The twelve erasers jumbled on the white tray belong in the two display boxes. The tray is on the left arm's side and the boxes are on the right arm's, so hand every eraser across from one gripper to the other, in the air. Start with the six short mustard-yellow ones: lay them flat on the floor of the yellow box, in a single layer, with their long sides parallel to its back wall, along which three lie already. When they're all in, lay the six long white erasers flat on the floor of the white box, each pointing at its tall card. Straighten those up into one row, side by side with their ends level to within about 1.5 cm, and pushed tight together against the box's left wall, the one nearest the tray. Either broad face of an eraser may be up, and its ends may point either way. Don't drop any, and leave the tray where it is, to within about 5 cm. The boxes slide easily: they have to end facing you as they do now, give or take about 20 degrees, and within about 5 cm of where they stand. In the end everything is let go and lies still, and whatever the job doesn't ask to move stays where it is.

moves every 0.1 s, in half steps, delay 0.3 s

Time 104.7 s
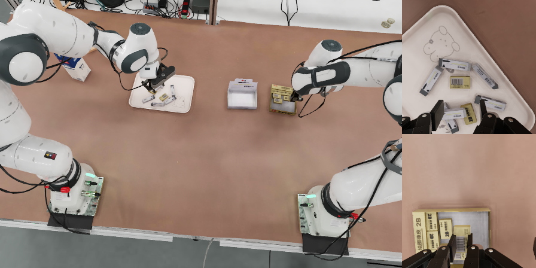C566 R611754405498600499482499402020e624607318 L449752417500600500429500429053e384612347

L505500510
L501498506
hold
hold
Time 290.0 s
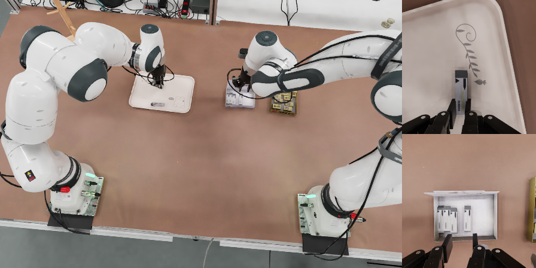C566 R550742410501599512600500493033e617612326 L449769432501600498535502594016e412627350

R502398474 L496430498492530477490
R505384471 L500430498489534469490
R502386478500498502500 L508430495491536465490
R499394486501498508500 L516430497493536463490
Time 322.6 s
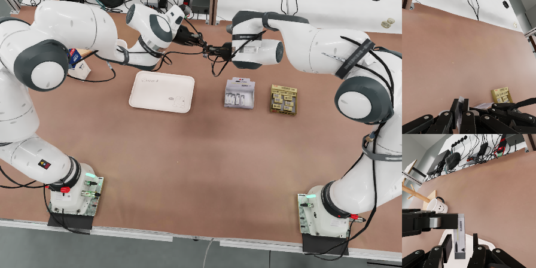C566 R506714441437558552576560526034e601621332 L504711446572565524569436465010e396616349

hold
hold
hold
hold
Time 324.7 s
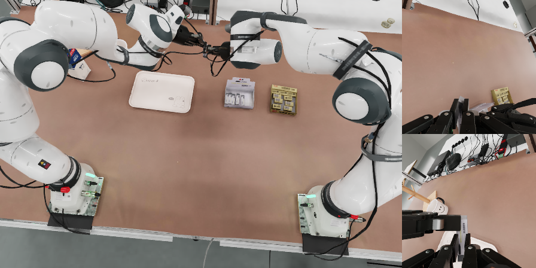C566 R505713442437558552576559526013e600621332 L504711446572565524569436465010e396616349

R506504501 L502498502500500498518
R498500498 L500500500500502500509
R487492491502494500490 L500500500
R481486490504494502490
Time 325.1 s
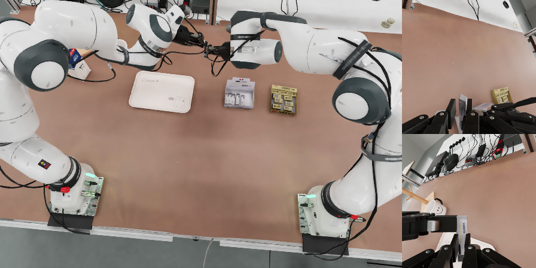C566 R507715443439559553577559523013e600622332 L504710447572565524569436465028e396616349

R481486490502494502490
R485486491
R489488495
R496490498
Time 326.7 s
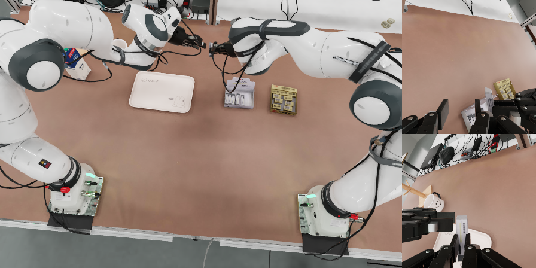C566 R512708436441566546580557521013e606614325 L501712444573565520566441453040e394615348

R595546439470502479490 L510550457517526508500
R587548442470502479490 L513552463517526508500
R583552444472504476490 L515558466517526506500
R582556448474504474490 L517560468517526506500
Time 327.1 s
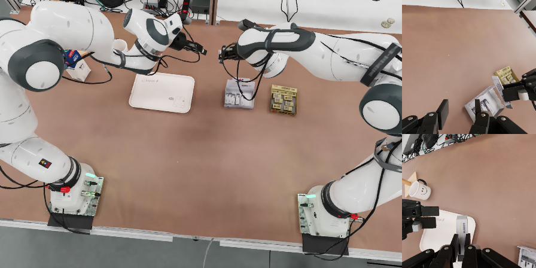C566 R525714430448578534585551514013e609611320 L502716438573567517560450438040e394615348

R576554453476506476490 L519560470517526506500
R574556455478506474490 L521560470517526506500
R574556457480506474490 L524560472517526506500
R570556457481506472490 L524556476516526505500
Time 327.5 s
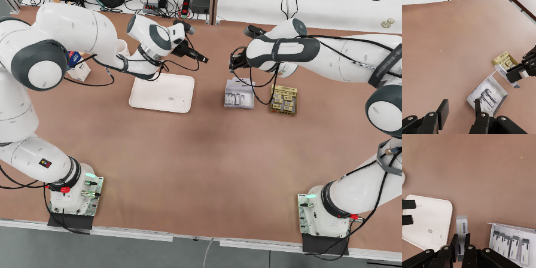C566 R537723424459588523591541506013e612609318 L504723434572568512552458425040e395616350

R569558460485508471490 L524556478516526505500
R567562462489510469490 L526556480518528502500
R563564464491510469490 L528554481516526503500
R559570466495510468490 L532558481518528502500
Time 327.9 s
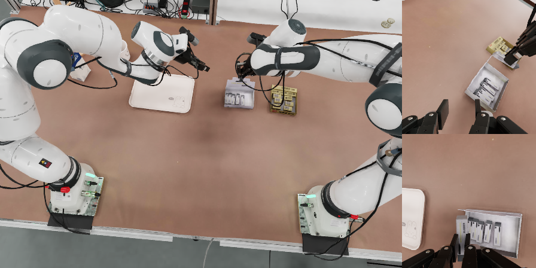C566 R548732419473595514596527500013e612609318 L506730429571570508541468415040e397619352

R556578471499508468490 L534560481518530500500
R546574478501508472490 L533556483516528501500
R529580487502506478490 L534560479518530500500
R514578497505506484490 L536562479520532500500
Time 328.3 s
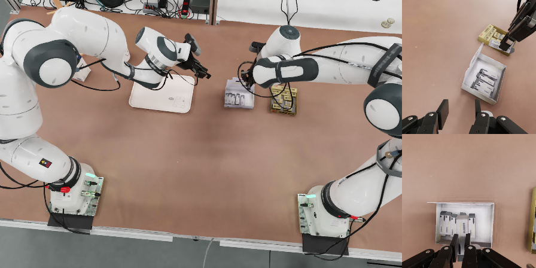C566 R558741414491599512599510494013e611610318 L509736425571571503527477406040e399622355

R503566506505504489490 L532552481516526501500
R499546508505502493490 L529550483514524501500
R497526510 L527546487514522501500
R497512512 L525544488514522501500
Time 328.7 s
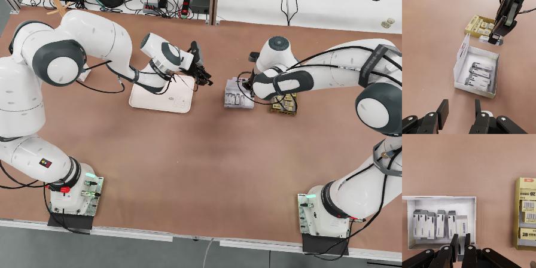C566 R562751411502599512600499491013e608611321 L513743421571571499512487402040e401625358

R495504512 L523542488512520501500
R495504512 L517534492508514501500
R495506511 L516530495506510501500
R497506506 L516528495506510499500
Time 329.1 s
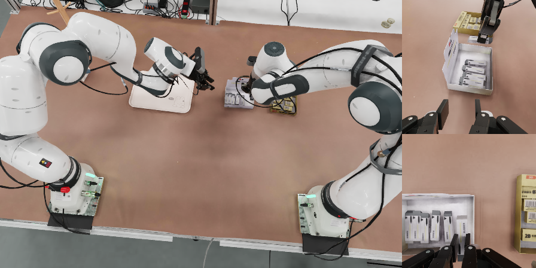C566 R562753411503599513600498491013e606613322 L515748418570571496501494400040e403628360

R498506504 L515528493506512499500
R498506504 L517532490506512501500
R498502504 L517532490506512501500
L515528493504508502500
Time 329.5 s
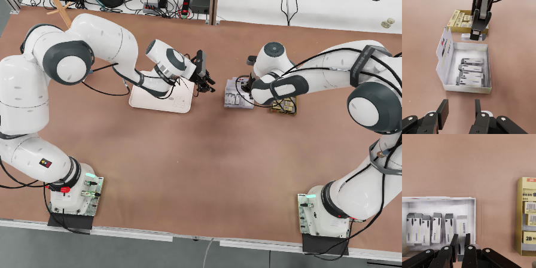C566 R562754411503599514600498491013e606613322 L516750418570571495496497400040e403630361

L512522495502506500500
L510518497
L510516499
L510516499
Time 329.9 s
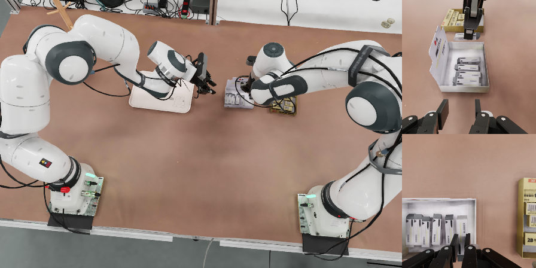C566 R561754412503599515600498491013e605613323 L517752416570571494491500400040e404631362

L508516499
L508516499
L504512502
L502506504
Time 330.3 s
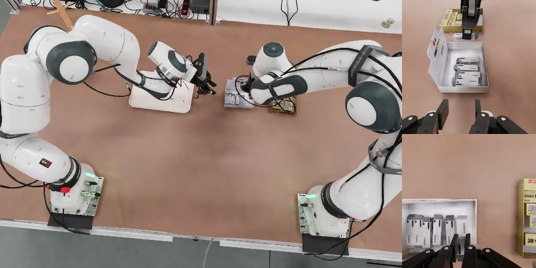C566 R561754412503599515600498491013e605613323 L518752416570571493490500400040e404632363

hold
hold
hold
hold
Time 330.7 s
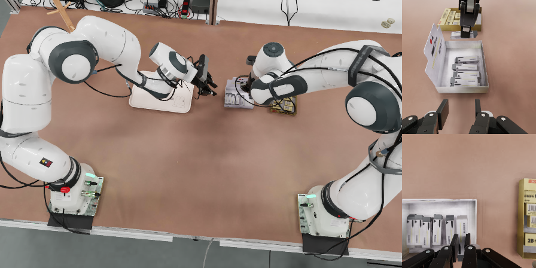C566 R561754412503599515600498491013e605613323 L518754416570571492490499401040e404634365

hold
L498500496
L498500496
L498500496
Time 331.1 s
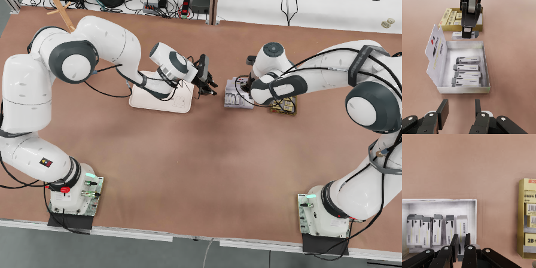C566 R561754412503599515600498491013e605613323 L519754417570571493490500401040e404634365

L498500496
L498500496
R496506496496502504490 L508522495
R489510495493504509490 L520542494
R489524495491504509490 L533566493
R489532495491502509490 L544580496
R490534499493500507490 L546572502
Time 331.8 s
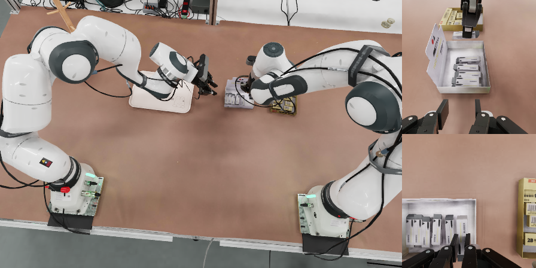C566 R561754412503599514599498490013e605614323 L519755416570571493490499400040e405635365

R490542503497498506490 L549558508
R487544507499498506490 L547540510504506498500
R487542507499498506490 L541524510506506497500
R491538509501498508490 L529514511504504498500
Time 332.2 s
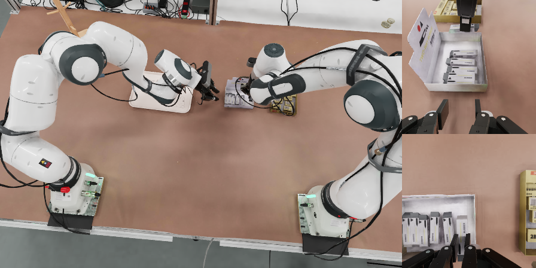C566 R562757410502599511599499488013e605615325 L522764414569572492491497400040e408640367

R495532511501498508490 L519508510
R495522511501498508490 L511508509
R493512509501498508490 L509508509
R491506509501498508490 L507508507
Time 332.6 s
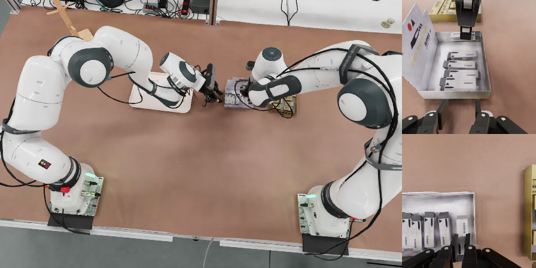C566 R562763410502599510599499488013e603617328 L527767414570571491489498401040e411645368

R489510507501498506490 L507510507
R489516507501498506490 L507510505
R489522507501498506490 L506508501
R489528507501498506490 L504504500
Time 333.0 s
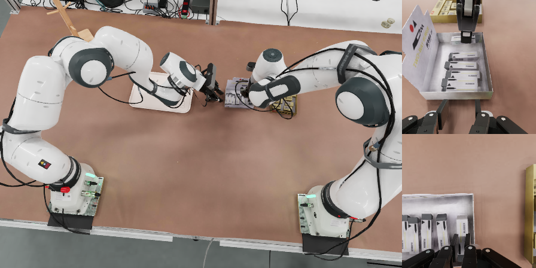C566 R562764410502600510599499488013e603618329 L527767415570571492489499401040e411646368

R491530507501498506490
R491524507501498506490
R489516509501498506490 L498496500
R489510509503498508490
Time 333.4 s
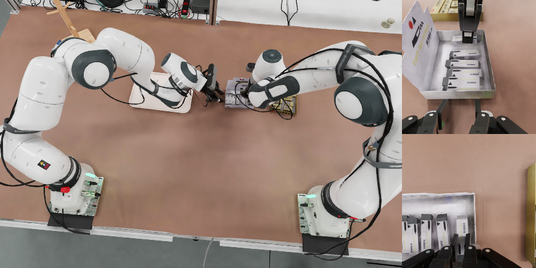C566 R562766410502600509599499488013e602618329 L528768415570571492489499401040e412647368

R489506509503498508490
R489506507501498508490
R491506507501498506490
R492506505
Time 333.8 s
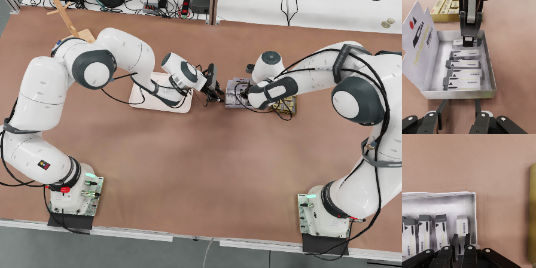C566 R562768410502600510599499488013e602619330 L528768415570571492489499401040e412647368

R494506505
R496504502
R498504500
R498504500
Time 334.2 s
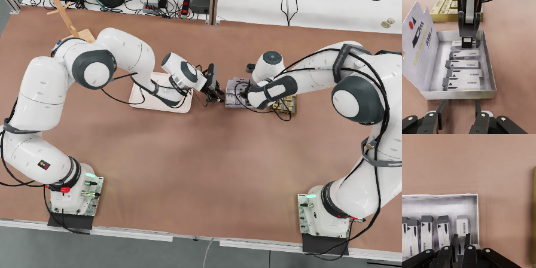C566 R561768411500599510599501489013e602620331 L528768415570571492489499401040e412647368

R498504500
R498504500
R500504500
R500504500
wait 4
R492504501 L502498498
R484502501 L506498497
R476502502 L506498497
R470502501 L506498497
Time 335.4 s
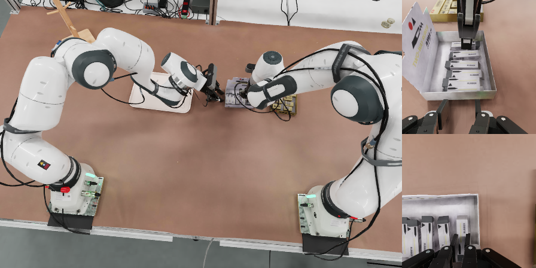C566 R561768411499599510599502489013e602620331 L528768415570571492489499401040e412647368

R476500498 L506498497
R482500496 L506498497
R487500493 L506500497
R487500493 L506500497
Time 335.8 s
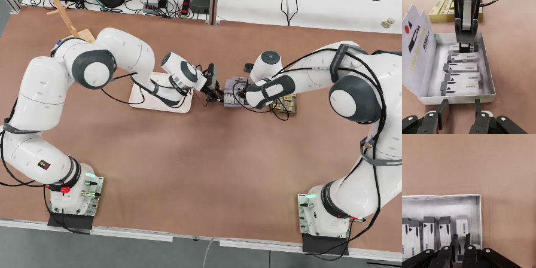C566 R559769412499599510599502490014e601621332 L528768415570571491489499401040e412647368

R487500493500502498514 L506500497
R487500493500502498506 L506500497
R487500493500502498506 L506500497
R489500493 L506500497
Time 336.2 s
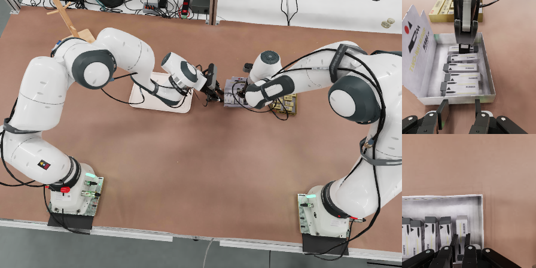C566 R558769412499599511599502490013e601621332 L528768415570571491488499401040e412647368

R493496495 L504500500
R498496496
R502492500
R506492501
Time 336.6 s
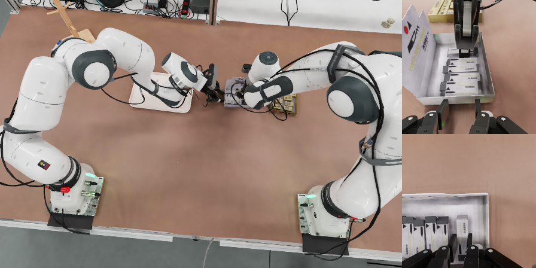C566 R557770412499599510600502490019e600621332 L529768415570571491488500401040e412647368

R506492501
R506492501
R504492502
R504484502
